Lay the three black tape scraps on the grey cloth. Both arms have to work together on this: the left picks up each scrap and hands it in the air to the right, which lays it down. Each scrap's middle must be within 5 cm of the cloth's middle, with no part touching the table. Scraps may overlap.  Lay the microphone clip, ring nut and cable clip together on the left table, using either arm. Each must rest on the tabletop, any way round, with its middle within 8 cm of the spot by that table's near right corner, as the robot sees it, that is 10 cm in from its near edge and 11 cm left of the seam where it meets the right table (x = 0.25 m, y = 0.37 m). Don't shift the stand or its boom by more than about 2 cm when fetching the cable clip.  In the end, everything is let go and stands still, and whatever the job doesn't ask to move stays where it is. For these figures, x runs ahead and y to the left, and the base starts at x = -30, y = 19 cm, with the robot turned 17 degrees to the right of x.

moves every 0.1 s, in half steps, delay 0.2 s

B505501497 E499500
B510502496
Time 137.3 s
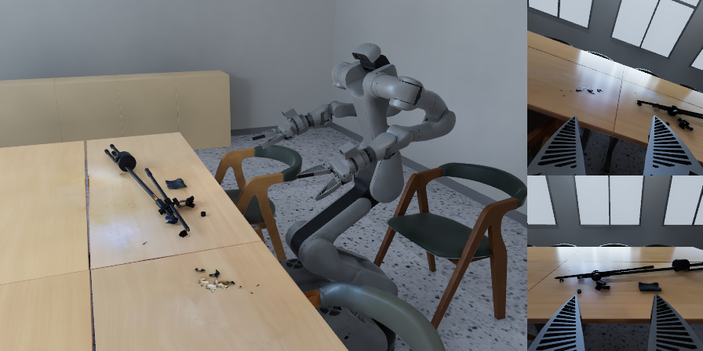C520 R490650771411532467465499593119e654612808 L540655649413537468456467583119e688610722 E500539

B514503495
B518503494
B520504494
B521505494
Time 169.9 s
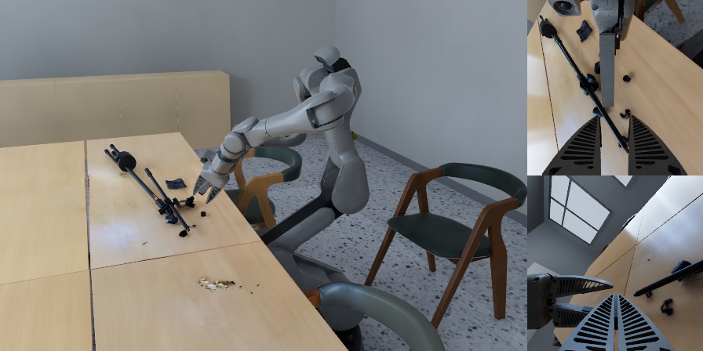C520 R442673674464525410455580541001e543649798 L443672667455580539584553487048e545561591 E500539

R456518625509518471500 L548516374500448473495
R450520632509520469500 L552520366501444471495
R445522637511522470500 L555522363501442471495
R443520637511522470500e469480526 L556522365499442471495
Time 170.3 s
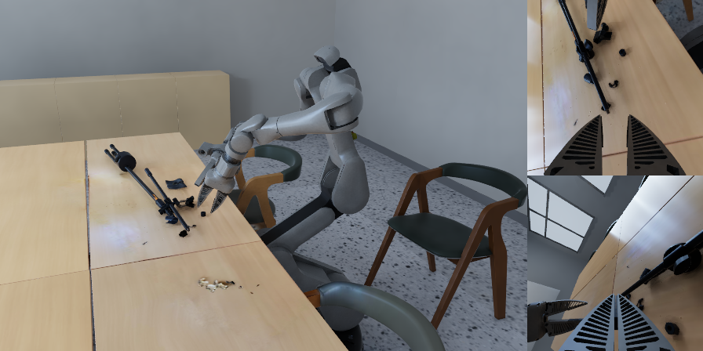C520 R436672693459533415470584546001e543646804 L449674648458586528590542507043e555561588 E500539

R441518638511522470500e461476528 L557524363499442471495
R437510637509522471500 L555522363499442471495
R432506640509522471500 L555522363501440469500
R432506642511522472500 L555522363499442469500
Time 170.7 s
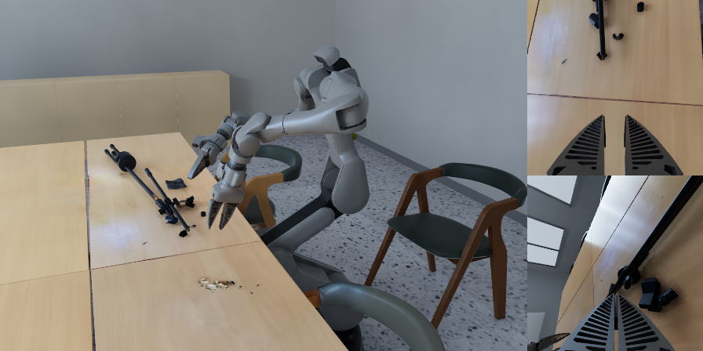C520 R424676721455548425498584554001e538642811 L461680620468594512587524543033e562561588 E500539

R430504642510522474500 L556524367499444471500e470504503
R430502640510522474500 L557526372499444471500e460508503
R439510627509518478500 L565548400503452472500
R443508618508516483500 L545546424501464478500
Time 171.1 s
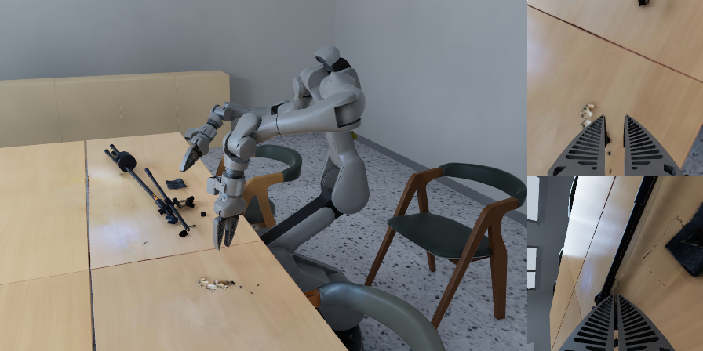C520 R410678753455563436528577557001e525632819 L472684587487599501562507578031e558560588 E500539

R457520597504510491500e448454510 L522548460501480488500
R466526584503506495500e452462503 L511554488501492494500
R474528574 L503544503
R478524557 L501530506
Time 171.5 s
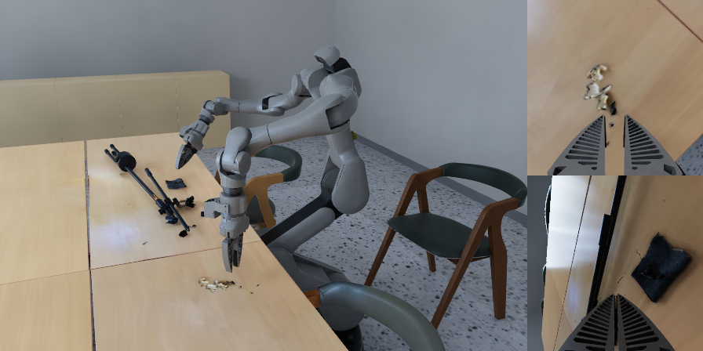C520 R401684774457570443543571556001e514624821 L481693573499600499544501590031e550563589 E500539

R488520532 L498514508
R494510517 L498504508
R499504506 L496498507
L496498507
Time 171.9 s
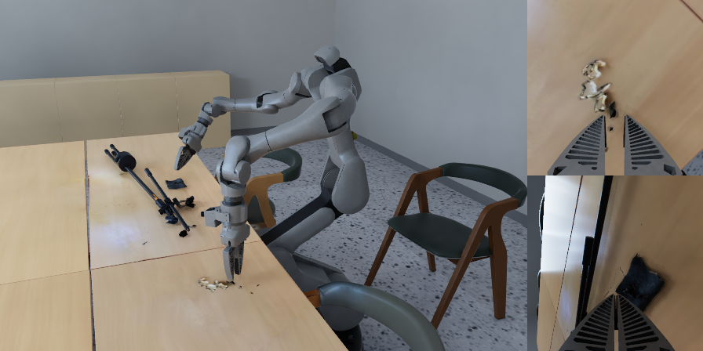C520 R398689785457571445544570556001e508621819 L481699573500600500544500590031e547565590 E500539

R502504499 L496498507
R504506499 L497498505
hold
hold
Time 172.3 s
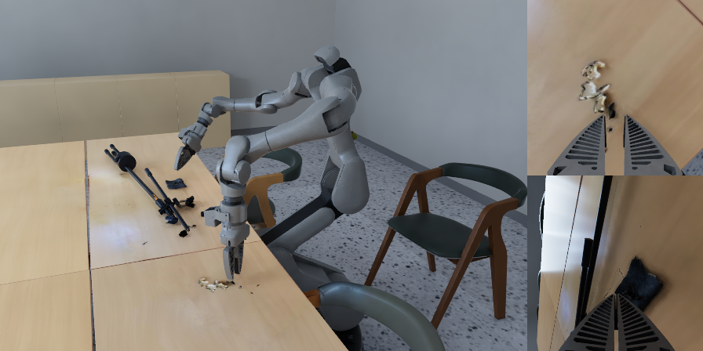C520 R397689785457571444543570556001e506620818 L481699574500600500544500590031e547565590 E500539

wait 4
R500506498 L499504498500494500500
R500510498 L499510496500490500500
R500524498 L504520491499486498500
R500536498 L504524491499482496500
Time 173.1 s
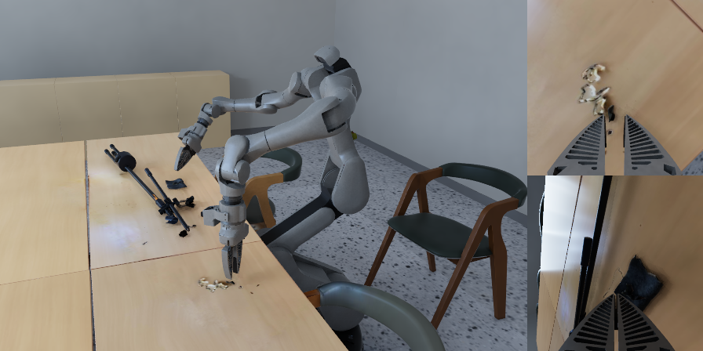C520 R398690785457571444543570557001e506620818 L480699574499600501542499591031e546565590 E500539

R501536494498498500500 L506524491499488496500
R501534494e494498499 L508522494
R497524497e499496504 L507516497
R489514512 L502510499
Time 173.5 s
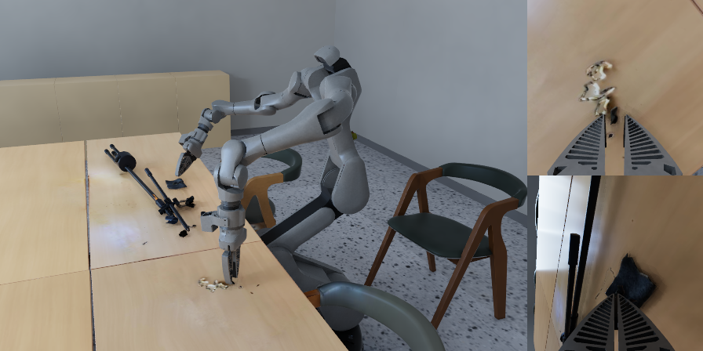C520 R399698784458571443543570557001e505621816 L480702573501600501534499594031e543567591 E500539

R488504509501504502520 L503508497
R493502504500502502520 L501506496
R497500503500502502512 L500504498500500500495
L502504499500500500495e493492503
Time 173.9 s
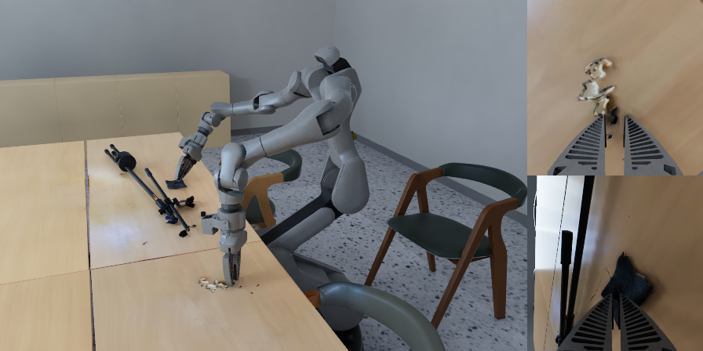C520 R398701784458571443542571557014e505621816 L480704573501600501534499594031e543567591 E500539

L502502499500500500495e495492503
R497498505 L499498498498500500495
R497498503 L515506495499498498495
L513504497499498498495
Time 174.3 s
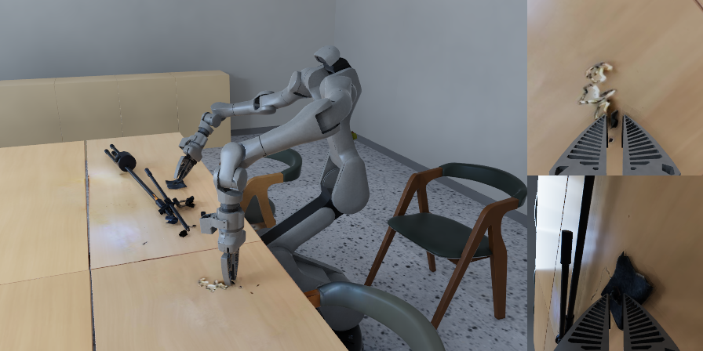C520 R398701784458571443542571557020e505621817 L479704573500600501534499594025e542567591 E500539

L509502498499500498495
L507502497500500498495
L505502497500500498495
L503502495498500500495
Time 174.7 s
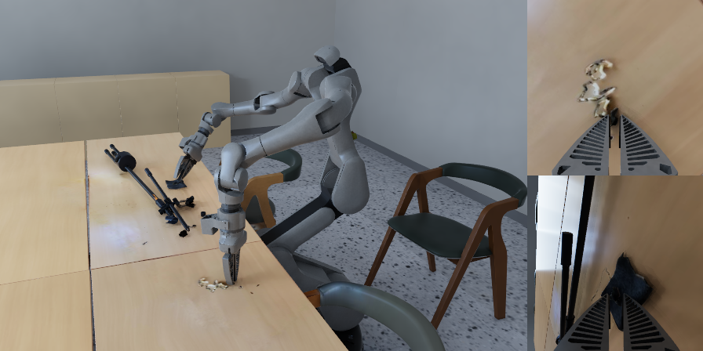C520 R398701784457571444542571556020e505621817 L480704573500600501534499594016e542567591 E500539

L503502497498500500495
L503500497498500500495
L502500499500500498495
L502500500500500500495
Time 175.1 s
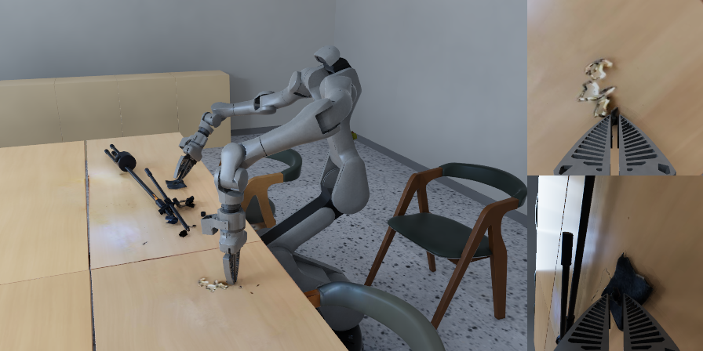C520 R398701784457571444542571556020e506621817 L480704573501600500534499594010e542567591 E500539

L500502498500500500495
L500500500500500500495
L500500500500500500507
hold
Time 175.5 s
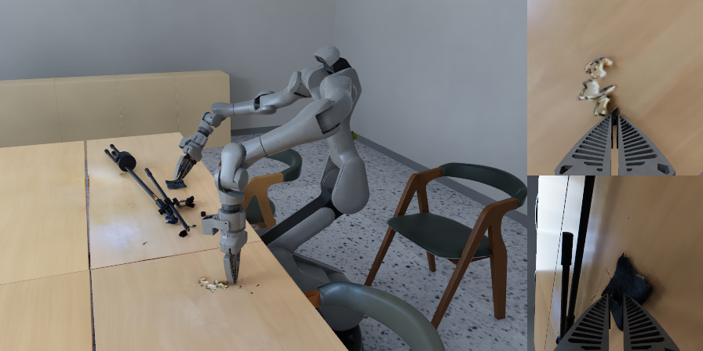C520 R398701784457571444542571556020e506621817 L480704573501600500534499594007e542567591 E500539

hold
hold
hold
hold
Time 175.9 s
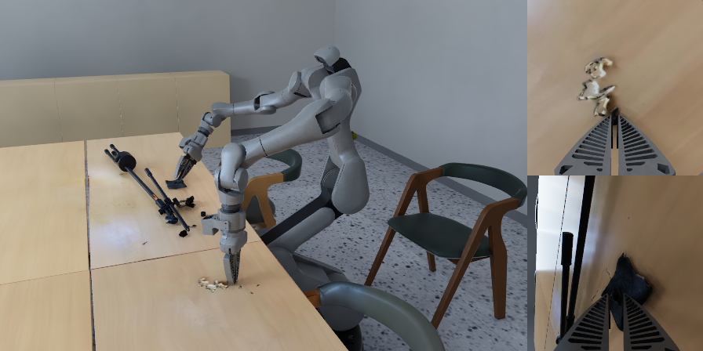C520 R398701784457571444542571556020e506621817 L480704573501600500534499594008e542567591 E500539

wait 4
L500488500
L500476500
R503494505 L500452500
R506486508 L499436504500502500500
R514472518 L484438533500514508500
R521464525 L473448563501526515500
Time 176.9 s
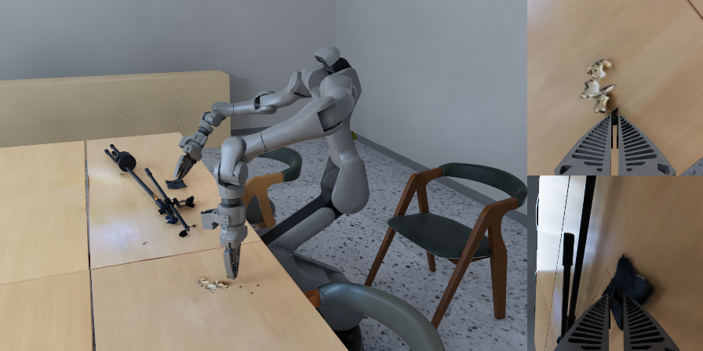C520 R398699785457570444542571556020e506621818 L481698573501600501534499594008e545564591 E500539

R531448518502498500500e543470551 L464462592499540520500
R536436506501496502500e554464558 L456472609498546524500
R554456455501488513500 L453474620500550527500
R570482395497480520500 L453476620500550527500
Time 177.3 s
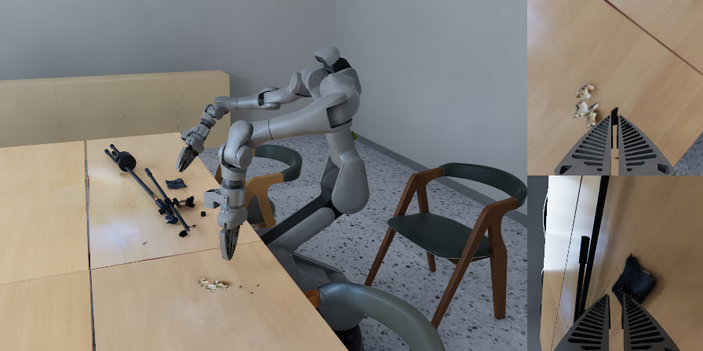C520 R401688787455569443541573555020e513617824 L474689588491600501553504585008e553561589 E500539

R597512356495474519500 L453476622500550525500
R600520355497474522500e593552499 L455476623500550525500
R594512352495476523500e583566480 L455476623500550525500
R588498346490476524500 L457476623500550525500
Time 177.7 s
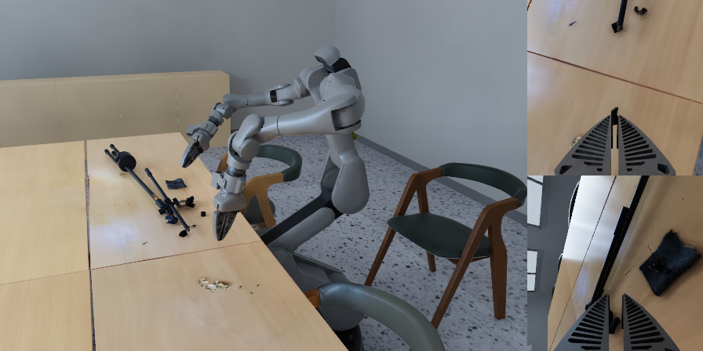C520 R410679766452559435520579558020e529616832 L464684612474596507578517561008e558562588 E500539

R581488348490476526500 L456478625500552525500
R574482351492478527500 L458480626500552525500
R577482348492476527500 L460480626501550523500
R575478347489476528500 L461482624501550523500
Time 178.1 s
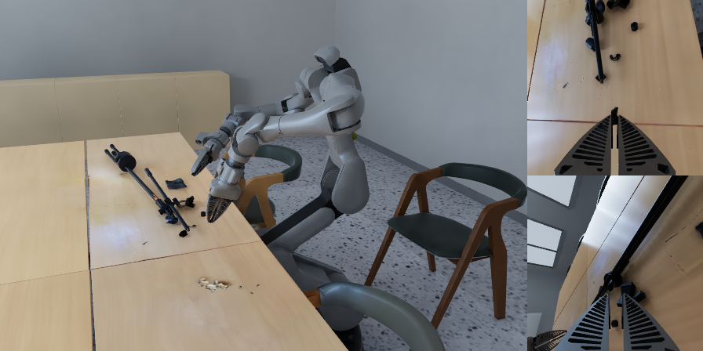C520 R426677736454547425495583555020e542627828 L454679636461590518589533531008e557563588 E500539

R570476350489476528500e526548453 L463484613501546521500e461518507
R566468351491476531500 L470486600500540518500e461520507
R549468362492480527500 L489506580500532510500
R536474375493484523500 L485498564500526510500
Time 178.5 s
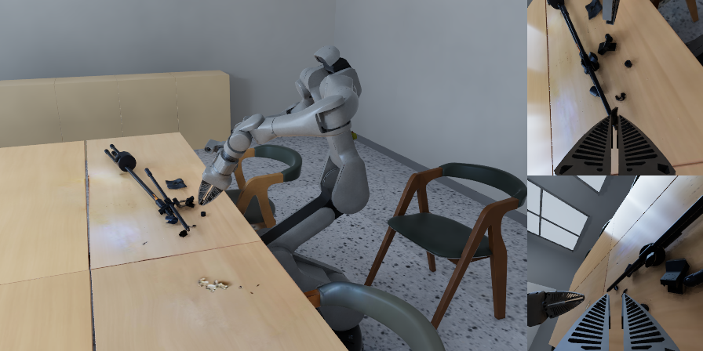C520 R442675706460535415470583548020e548636820 L444673660454583532588548501008e550564589 E500539

R506484405494492515500 L485494540500518508500
R485492425496496507500 L492496527499512504500
R475502447 L495500511
R477502458 L497500503
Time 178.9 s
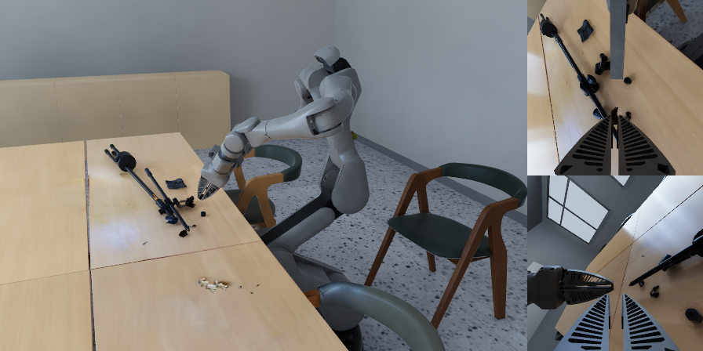C520 R449672685465527410456580541020e548642812 L442672671455580539584553488008e544565590 E500539

R483506467
R485506470
R487504476e492512473
R490502481
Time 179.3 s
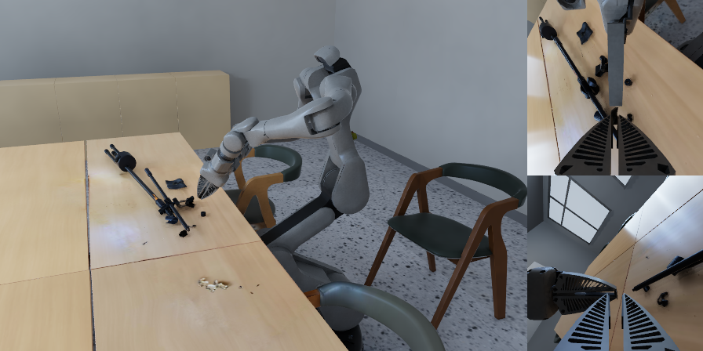C520 R445673676465526410456580540020e543646805 L441672672455580540583554486008e543565591 E500539

R498504489
R501504494
R503506495502498500485
R503506497502498500485
